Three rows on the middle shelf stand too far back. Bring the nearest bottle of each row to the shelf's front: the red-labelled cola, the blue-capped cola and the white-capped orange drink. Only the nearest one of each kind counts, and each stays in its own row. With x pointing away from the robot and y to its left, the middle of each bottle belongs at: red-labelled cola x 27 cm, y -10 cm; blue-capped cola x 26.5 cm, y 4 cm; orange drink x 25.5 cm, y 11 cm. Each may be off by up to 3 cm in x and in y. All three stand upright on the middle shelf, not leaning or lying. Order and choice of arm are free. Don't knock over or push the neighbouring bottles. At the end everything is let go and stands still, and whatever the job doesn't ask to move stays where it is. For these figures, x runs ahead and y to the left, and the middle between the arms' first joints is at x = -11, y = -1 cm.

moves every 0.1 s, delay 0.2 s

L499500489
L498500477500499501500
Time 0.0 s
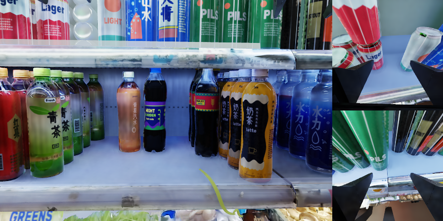C508 R562471365503562579600501495087 L453464373510547588599499490086

L502503462500501501500
L506505453500503501500
L517513455501508500500
L524520461502511499500
L531531472502513499495
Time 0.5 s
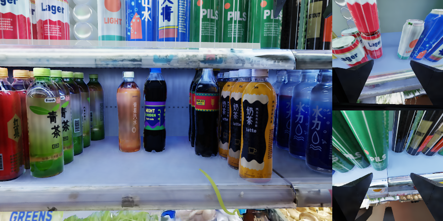C508 R562471365503562579600501495087 L454465358512547587599501487086

L534537479504514499495
L535543487505514499493
L533544492505513498500
L531545496505512497495
L529546499506511497500
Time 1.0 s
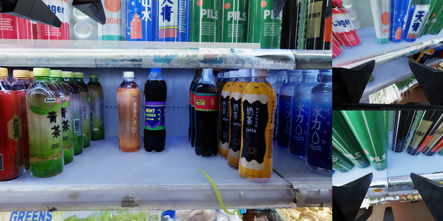C508 R562472365503562579600501495087 L470482346532542585593501464078

L527547502507510497500
L525548504507509497500
L523549508507508496500
L522549511507507495500
L520546517508507495500
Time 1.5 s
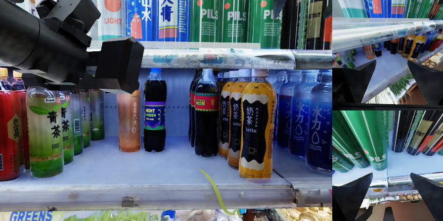C508 R562472365503562579600501495087 L483507346549531582586500449074

L518539521507507495500
L511524515505505497500
L514521522504506498500
L519527534503508498500
L526519543504508497500
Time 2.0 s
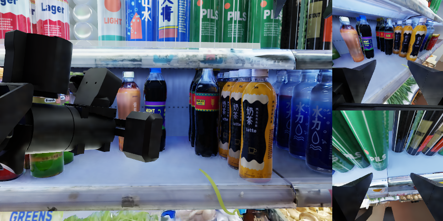C508 R562472365503562578600501495087 L492526354559519578580500440074

L530515544502507498500
L531508542502504498500
L531502537503502498500
L524500527
L517498520
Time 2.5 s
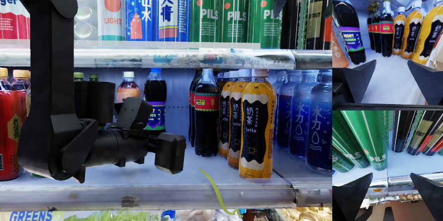C508 R562472365503562578600501495087 L506534374568513572573500432074

L508499509
L503500503
hold
hold
hold
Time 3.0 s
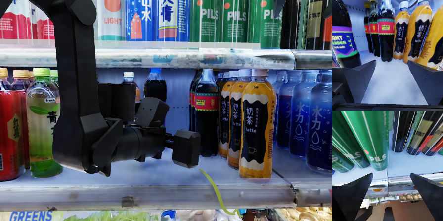C508 R562472365503562578600501495087 L511534381568512572573500432074

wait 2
L505499511500501499500
L511499521500503499500
L520497535500501500500
L526497542500498500500
L527497541500495500500
L524498536500493500500
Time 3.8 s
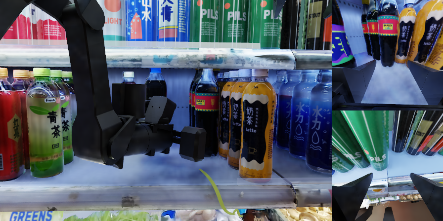C508 R562472365503562578600501495087 L517534391569512572572500431074

L519498525500495500500
L514499517
L507500508500499500470
L503500503500499500470
L500501500500500500483
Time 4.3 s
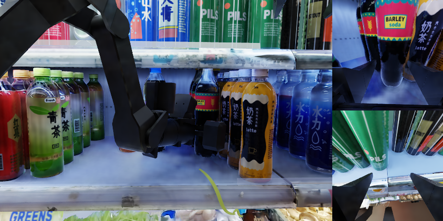C508 R562472365503562578600501495087 L527534404563512576577500436068

L500501499500501500487
L500501500500500500487
L501501499500500500487
hold
hold
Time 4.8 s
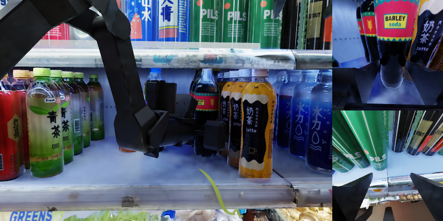C508 R562472365503562578600501495087 L527534405563512577577500437058

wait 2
L500498500
L500495500
L493495493
L485498486500501500490
L485498475500504500490
L487500468500507501490
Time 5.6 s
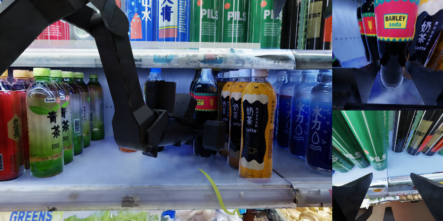C508 R562472365503562578600501495087 L525534403563513576577500436058

L497499461500508500490
L505499457500507500490
L511499455500504500490
L512499456
L509500466
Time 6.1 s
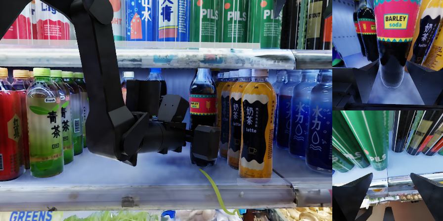C508 R562472365503562578600501495087 L523534385571514569570500429058

L508501475
L504502488
L501502496
hold
hold
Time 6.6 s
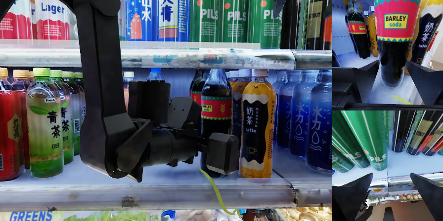C508 R562472365503562578600501495087 L526534372571513569570500428058

hold
hold
L500501500500500501515
L501500500500500500515
L500501500500500500512
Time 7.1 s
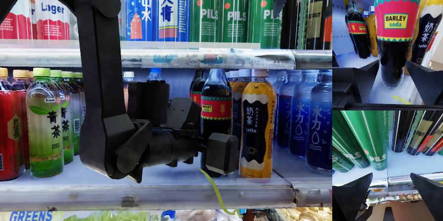C508 R562472365503562578600501495087 L526534372571513569570500428059

hold
hold
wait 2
L495500495500498500500
L490500489500496500500
L484501483500493499500
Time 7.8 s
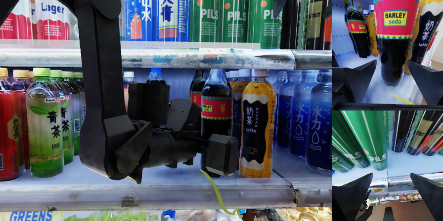C508 R562472365503562578600501495087 L526534372571513569570500428071

L479501479501491499500
L470501486500487500500
L465500493500483501500
L463500508500481500495
L463501518500480500495
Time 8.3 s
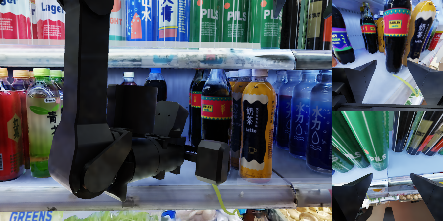C508 R562472365503562578600501495087 L515534364559513580580501440071

L466499532501481499500
L469499540501482499500
L476498544501485499500
L482499543500489500500
L488499534500492500500
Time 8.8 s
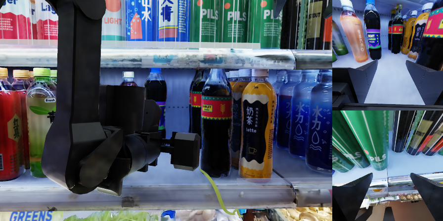C508 R562472365503562578600501495087 L499534378531511595595501469066

L493500524500495500500
L498500511
L499500504
hold
hold
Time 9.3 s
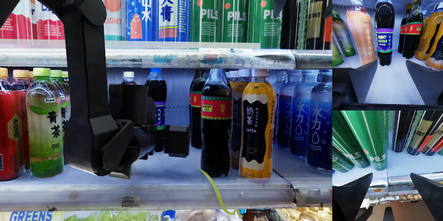C508 R562472365503562578600501495087 L494534391520511597598501479066

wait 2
L498500511500498500500
L496499522500497500500
L495498536500495500500
L495499543500494500500
L498498538500495500500
L500499529500497500500
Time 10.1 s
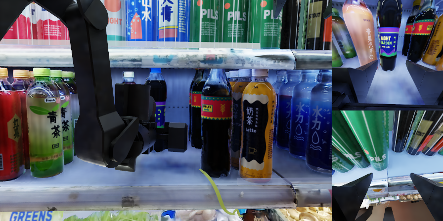C508 R562472365503562578600501495087 L493534401515511598599501484066

L502499520500498500500
L502499516
L501499509500499500478
L500500503500499500478
L499501500500500500485
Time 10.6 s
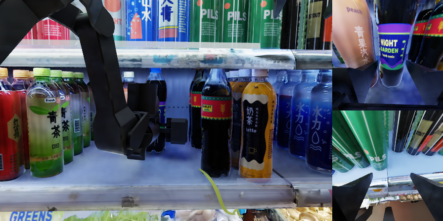C508 R562472365503562578600501495087 L493534413511511599599501489062

L501500500500500500488
L500500500500500500488
L501500500500500500488
hold
hold
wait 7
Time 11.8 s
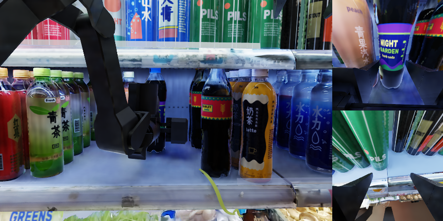C508 R562472365503562578600501495087 L493534413510511599599501490057

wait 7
L499497500
L500493500
L504495491500502500490
L508496482500504500490
L507497469500507500490
L504498462500508500490
L501497459501511500490
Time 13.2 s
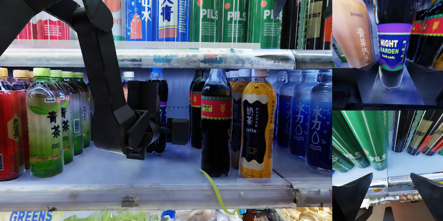C508 R562472365503562578600501495087 L495534408513513598599502486057

L501499459500513500490
L503498460500517500490
L505498461500518499490
L507498464501520500490
L508498466501520500490
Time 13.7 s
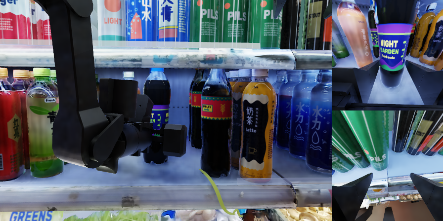C508 R562472365503562578600501495087 L495534388535515593593501465057

L507499473501517500490
L505501479500513499490
L503502490501506499490
L501503497
L501502500
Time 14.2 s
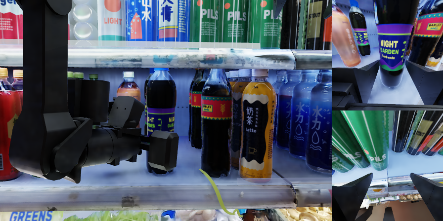C508 R562472365503562578600501495087 L498534374559514580580500441057

L500502500
hold
hold
hold
hold
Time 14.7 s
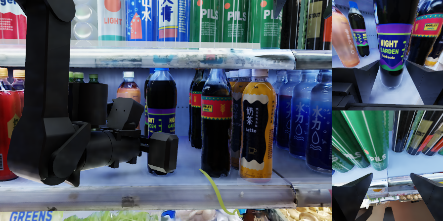C508 R562472365503562578600501495087 L498534374559512579580500440057

L499501500499500501516
L500500500499500501516
L500500499500500500513
hold
hold
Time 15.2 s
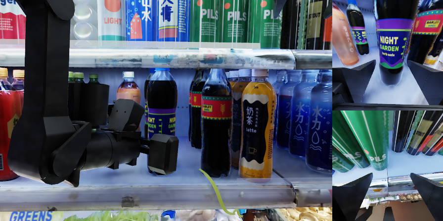C508 R562472365503562578600501495087 L498535374560514579580500440074

hold
hold
L495500494499500501500
L490501488498499501500
L483501484498497502500
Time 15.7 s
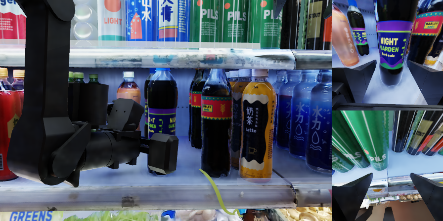C508 R562472365503562578600501495087 L498534373560514579580500440072

L479501483497497502500
L473502488497495502500
L469501494498493501500
L471500507500492500500
L475499518501491500500
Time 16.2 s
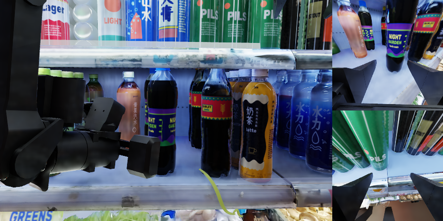C508 R562472365503562578600501495087 L488535367554519582584500445072

L484498525502492499508
L492499526503494499508
L497499524503497499508
L500499520503499498500
L501499517
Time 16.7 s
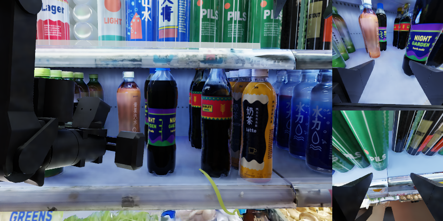C508 R562472365503562578600501495087 L479535377544516589590500456081

L502499516502501499500
L503499515502503499500
L502499516502504499500
L502498517501504500500
L501499517501504500500
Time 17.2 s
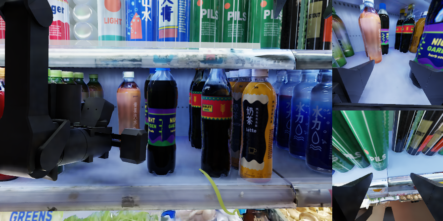C508 R562472365503562578600501495087 L480534385545512588589500454081

L500500516500505500500
L500499516500505500500
L501500510500503500500
L500500504
hold
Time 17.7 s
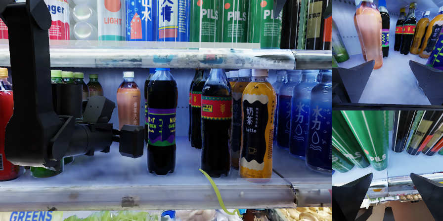C508 R562472365503562578600501495087 L480534393552512585585499448081

hold
hold
L498500508500501500500
L497499517500502500500
L495499520
L496500518
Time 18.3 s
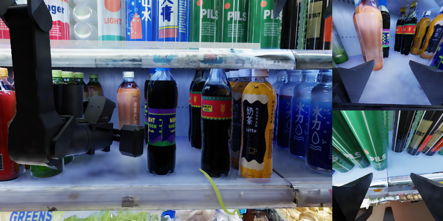C508 R562472365503562578600501495087 L480534395553512584585499447081

L496500515500498500500
L495500513500496500500
L495500511500493500500
L495500512500490500500
L495500513500491500500
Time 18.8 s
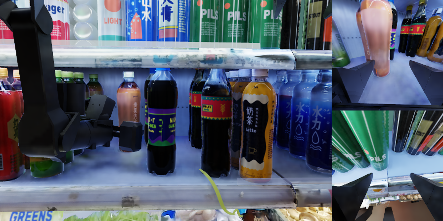C508 R562472365503562578600501495087 L478534403551512585586500449081

L494499514500492500500
L494499516500491500500
L496499519500490500500
L498500519500491500500
L501500518500493500500
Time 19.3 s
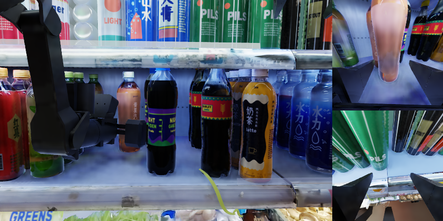C508 R562472365503562578600501495087 L475534410536512592593500463081

L500500511500496500463
L500500504500499500463
L500500500500500499475
L500500500500500499485
L500501500499500500486
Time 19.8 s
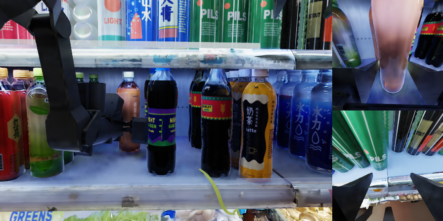C508 R562472365503562578600501495087 L475534416529512595596501471059

L500500500500500500486
hold
hold
hold
hold
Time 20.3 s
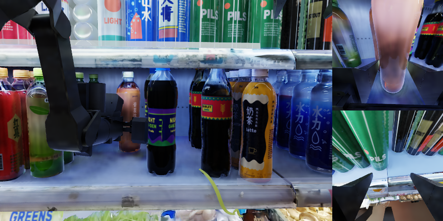C508 R562472365503562578600501495087 L475534416529512595596500471059

L500497500
L500494500
L503495491500505500490
L506496483500511500490
L507497477500515500490
L506497476500515500490
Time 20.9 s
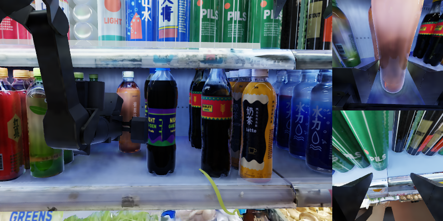C508 R562472365503562578600501495087 L476534414533513594594500467059

L504497478501512500490
L503498480501510500490
L504497482501507500490
L504497483501504500490
L505497482
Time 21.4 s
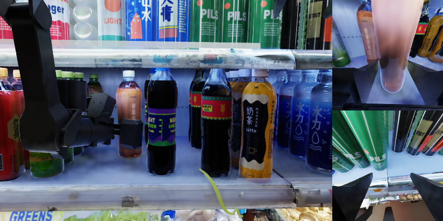C508 R562472365503562578600501495087 L478534403552514584585498448059

L506499480
L506498475501498500490
L504498470500495501490
L500499469500489501490
L497499470501485500490
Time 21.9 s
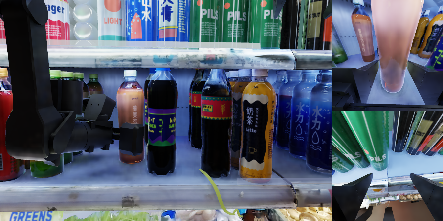C508 R562472365503562578600501495087 L480534391553514584585499447059

L492498473500482500490
L489498475499481500490
L491500481499483500490
L495502485500487500490
L498503493500493500490
